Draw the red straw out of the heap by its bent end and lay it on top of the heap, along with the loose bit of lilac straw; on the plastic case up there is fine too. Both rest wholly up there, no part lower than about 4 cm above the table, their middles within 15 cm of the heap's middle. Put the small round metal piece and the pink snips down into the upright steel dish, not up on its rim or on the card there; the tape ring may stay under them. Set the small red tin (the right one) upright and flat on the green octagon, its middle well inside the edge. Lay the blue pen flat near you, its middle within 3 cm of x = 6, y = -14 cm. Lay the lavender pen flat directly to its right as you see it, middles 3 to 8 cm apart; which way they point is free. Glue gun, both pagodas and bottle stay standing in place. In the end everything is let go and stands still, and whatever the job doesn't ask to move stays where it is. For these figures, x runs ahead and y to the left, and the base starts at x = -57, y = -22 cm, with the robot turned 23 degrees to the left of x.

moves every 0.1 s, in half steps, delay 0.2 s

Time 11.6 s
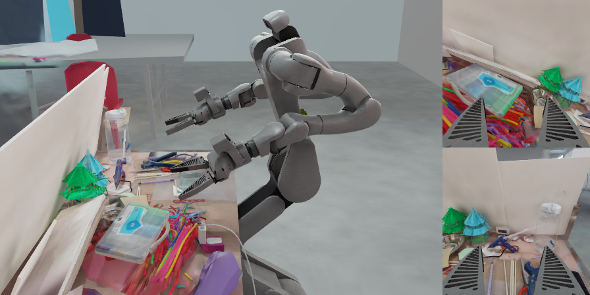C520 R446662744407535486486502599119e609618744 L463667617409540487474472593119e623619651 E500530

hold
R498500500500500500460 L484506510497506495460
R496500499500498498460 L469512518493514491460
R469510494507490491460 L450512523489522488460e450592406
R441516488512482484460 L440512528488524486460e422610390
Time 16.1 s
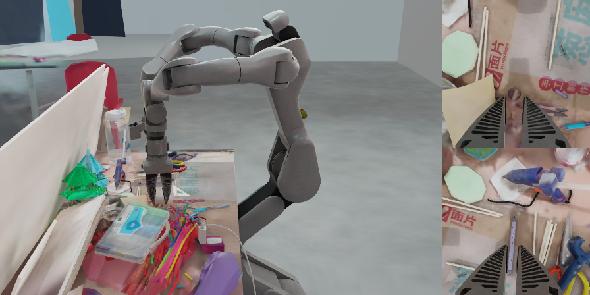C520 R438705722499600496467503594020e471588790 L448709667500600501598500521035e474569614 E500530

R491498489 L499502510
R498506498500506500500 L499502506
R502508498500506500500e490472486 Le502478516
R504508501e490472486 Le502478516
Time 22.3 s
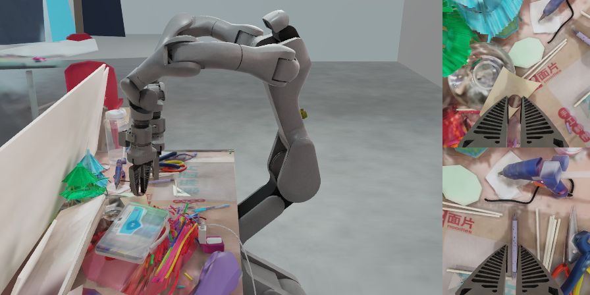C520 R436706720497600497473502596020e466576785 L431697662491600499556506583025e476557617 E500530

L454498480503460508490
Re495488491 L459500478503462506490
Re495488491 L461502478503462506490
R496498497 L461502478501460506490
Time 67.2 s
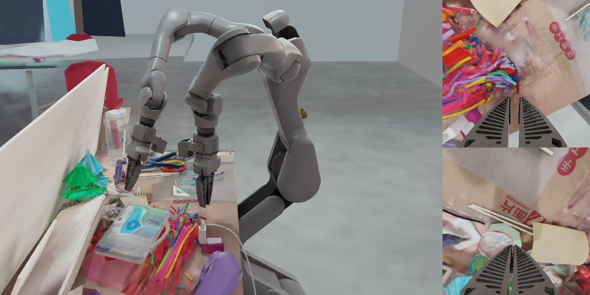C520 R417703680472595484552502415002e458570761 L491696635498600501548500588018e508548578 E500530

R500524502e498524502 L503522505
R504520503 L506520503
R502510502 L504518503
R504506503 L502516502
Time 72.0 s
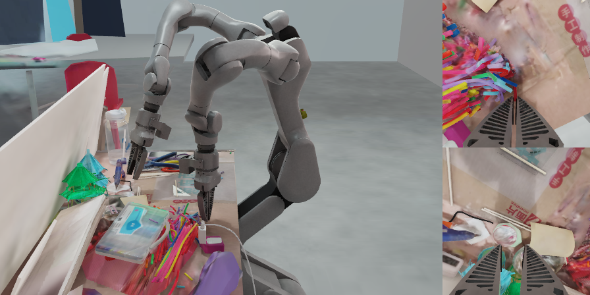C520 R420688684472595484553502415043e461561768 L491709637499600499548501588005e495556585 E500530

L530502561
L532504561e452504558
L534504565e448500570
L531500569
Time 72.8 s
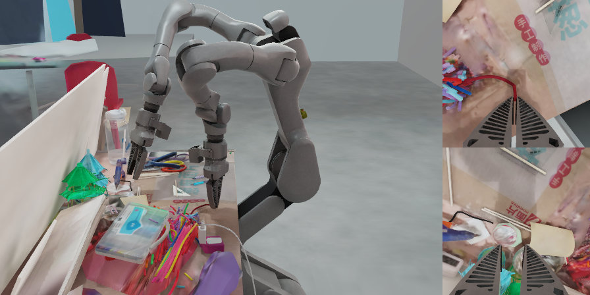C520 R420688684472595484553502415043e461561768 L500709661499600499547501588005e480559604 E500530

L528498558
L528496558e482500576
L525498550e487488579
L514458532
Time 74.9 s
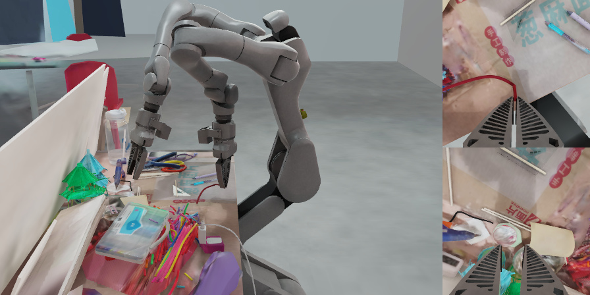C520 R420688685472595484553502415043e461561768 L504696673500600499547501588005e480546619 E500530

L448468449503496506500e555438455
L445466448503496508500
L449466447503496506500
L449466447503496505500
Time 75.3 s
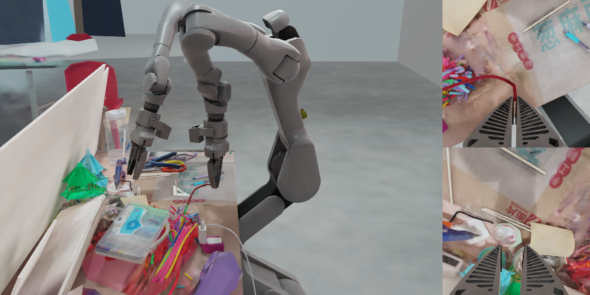C520 R420688685472595484553502415043e461561768 L497691662498600501544500590005e490536608 E500530

L445468448503496506500
L445470448503496506500
L447472446503494506500
L447474444503494506500
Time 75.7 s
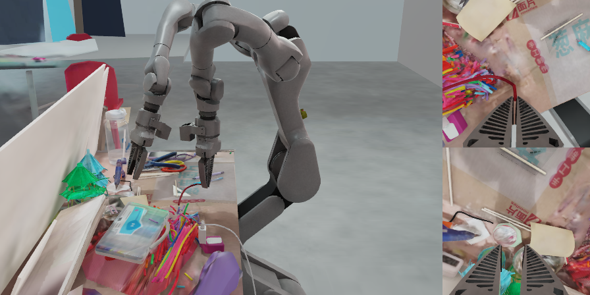C520 R421688685472595484553502415043e461561768 L489686651496600502542499591005e500531598 E500530

L445478444503496506500
L445480442501496506500
L447482442501496506500
L448486440501496504500e540530445
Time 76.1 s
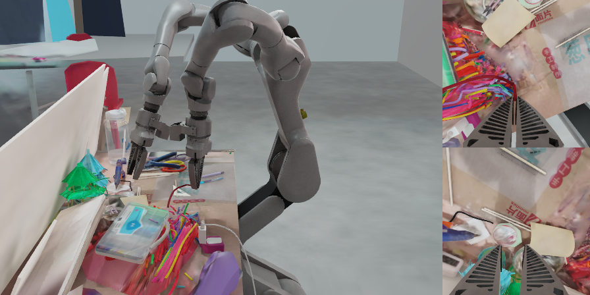C520 R421688685472595484553502415043e461561768 L480682640494600504539499592005e510530589 E500530

L446490440503496505500e538542441
L452498439503494505500
L454498439503494505500
L450496439501494504500
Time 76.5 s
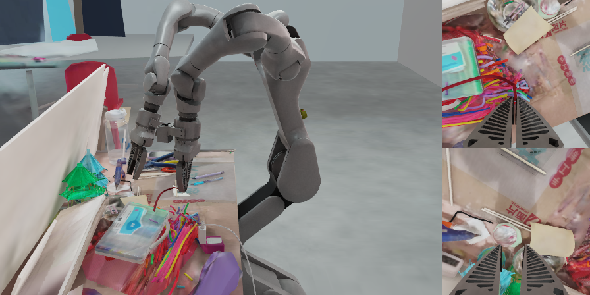C520 R421688685472595484553502415043e461561768 L471680628491599505536498593005e517535581 E500530

L450498437501494504500e523544463
L452500435501496504500e524550461
L461506434504494503500
L460504438504494503500
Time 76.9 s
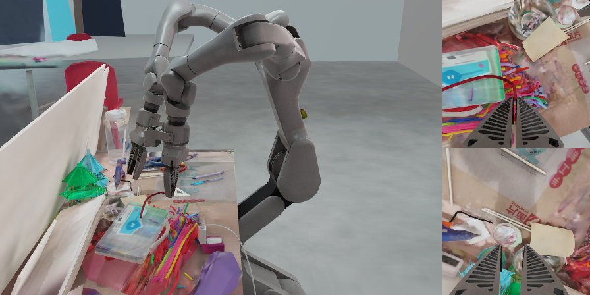C520 R421688685472595484553502415043e461561768 L461680616488599506534498594005e521540576 E500530

L462514450
L470528466
L484532482e485524494
L491526493e489522494
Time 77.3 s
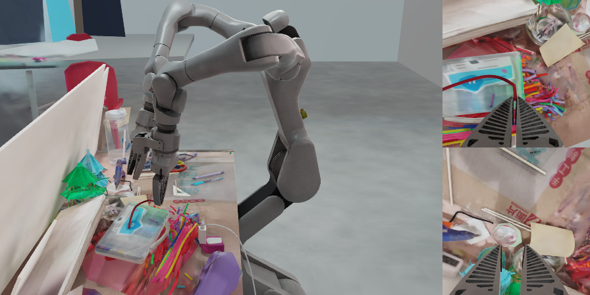C520 R421688685472595484553502415043e461561768 L455682607487599508532497595005e521545573 E500530

L501522494
L497514494
L493506495
L493502495
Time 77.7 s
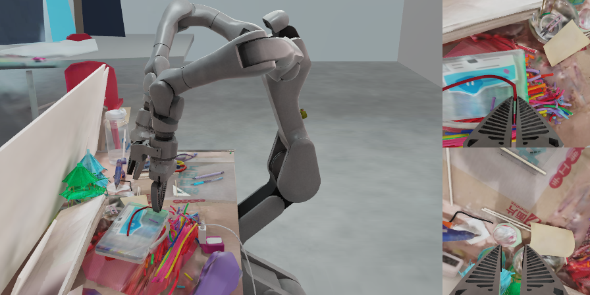C520 R421688685472595484553502415043e461561768 L455686607488599508532496595005e519547572 E500530

L491500495498498502514
L491500495498498502508
L492500497
hold
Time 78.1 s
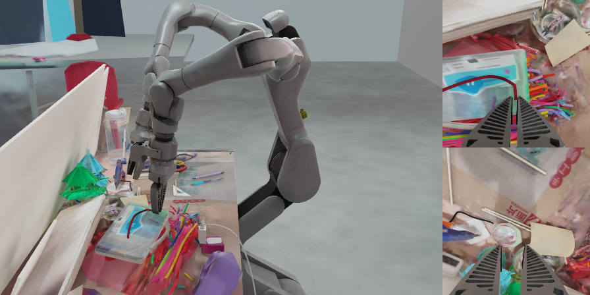C520 R421688685472595484553502415043e461561768 L454686606487599507531497595014e519547573 E500530

hold
hold
L502466498
L508432497
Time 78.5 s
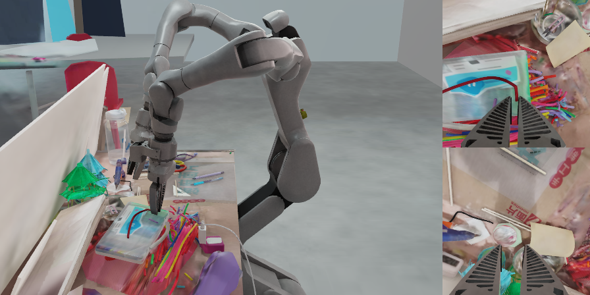C520 R421688685472595484553502415043e461561768 L453686606487599507531498595013e520546573 E500530

L506402501500500502532
L503390506500500502532
L499430504500502500519
L497474495
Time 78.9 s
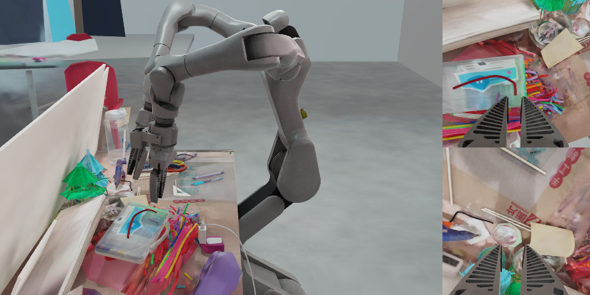C520 R421688685472595484553502415043e461561768 L455670607487599508530497595041e524542573 E500530

L503498496
L503500496
hold
hold
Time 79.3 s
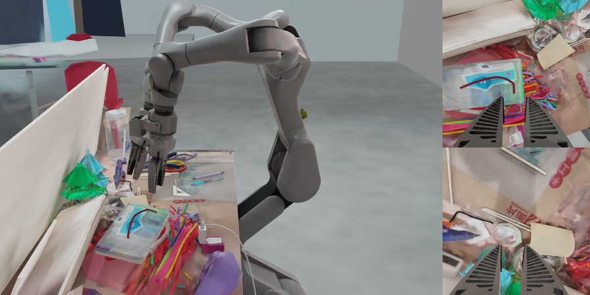C520 R421688685472595484553502415043e461561768 L454667607487599508531497595044e526540574 E500530

hold
hold
hold
hold
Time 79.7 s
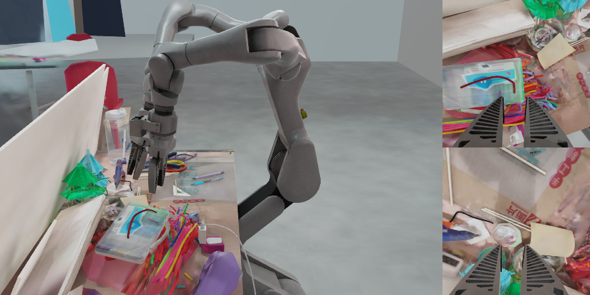C520 R421688685472595484553502415043e461561768 L454667607487599507531497595044e526540574 E500530

hold
hold
hold
hold
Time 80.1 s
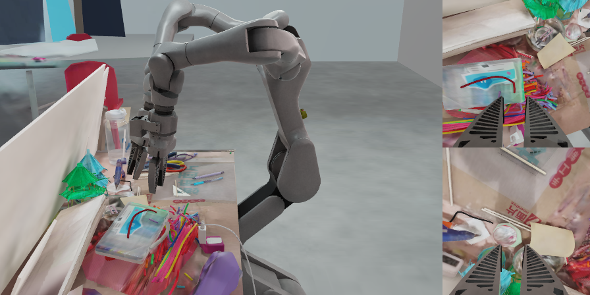C520 R421688685472595484553502415043e461561768 L455667607487599507531497595044e526540574 E500530

hold
hold
hold
hold
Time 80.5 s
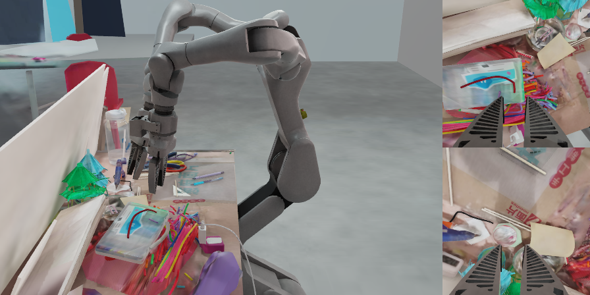C520 R421688685472595484553502415043e461561768 L455667607487599507531497595044e526540574 E500530

done
